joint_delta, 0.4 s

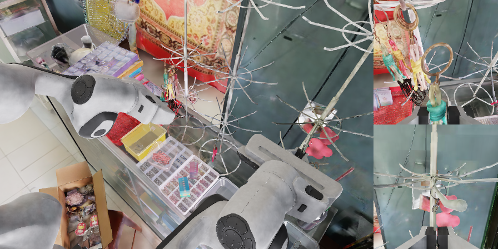R joints 116 48 -83 -134 41 196 62, 544 10 400, 96 -1 -29, 0 -100 2, 1. L joints -51 -19 79 -152 48 192 34, 501 432 307, 74 -5 -67, -10 -99 -3, 17. Camera 147 -3 888, 46 42 -78, 68 -74 0

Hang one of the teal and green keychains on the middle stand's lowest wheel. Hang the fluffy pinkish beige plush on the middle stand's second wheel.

R540480472480495474492499 L512547474429499535488496
